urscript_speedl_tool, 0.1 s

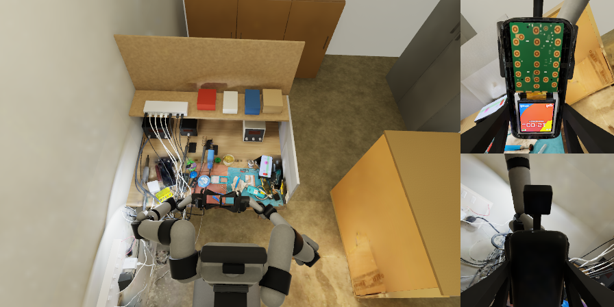R -10 1189 432, -100 -9 -3, 2 -56 83, 48. L -30 1222 454, 100 0 -2, -2 53 -84, 48. Camera 1369, 2 86 51, 100 -3 0

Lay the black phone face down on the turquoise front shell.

speedl(in_tool([0.000, 0.000, 0.000, 0.05, 0.00, 0.00]), a=5) # right
rq_move(153) # right
speedl(in_tool([0.000, 0.000, 0.000, 0.00, 0.00, 0.00]), a=5) # left
rq_move(152) # left
